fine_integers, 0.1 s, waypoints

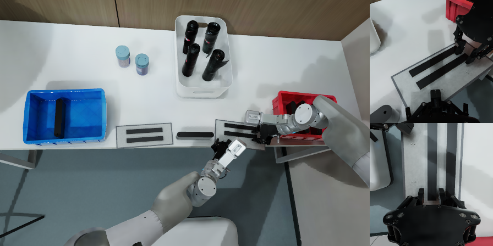R 522 -196 23, 2 26 -97, 100 -10 0, 25. L 494 -87 17, 70 -53 -47, -60 -80 0, 0. Camera 298 210 875, 29 -15 -94, -2 -99 15
52204,-19641,2277,-21860,-19836,-2817,2459,49362,-8653,1737,23220,-7744,13887,0

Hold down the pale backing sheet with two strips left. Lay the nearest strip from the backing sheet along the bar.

52227,-19591,1275,-21811,-19860,-2841,2432,49184,-8656,1002,23221,-7754,13864,0
